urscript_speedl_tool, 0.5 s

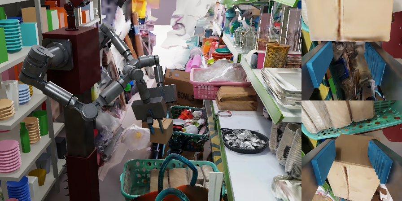R 31 692 1490, 29 94 16, -93 24 29, 41. L 76 693 1636, 15 94 -29, -93 24 29, 41. Base. Camera 792, 0 34 94, 100 0 0

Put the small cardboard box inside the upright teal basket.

speedl(in_tool([0.000, 0.000, 0.000, 0.00, 0.00, 0.00]), a=5) # right
rq_move(116) # right
speedl(in_tool([0.000, 0.000, 0.000, 0.00, 0.00, 0.00]), a=5) # left
rq_move(117) # left
set_base([0.000, -0.049, -0.015])
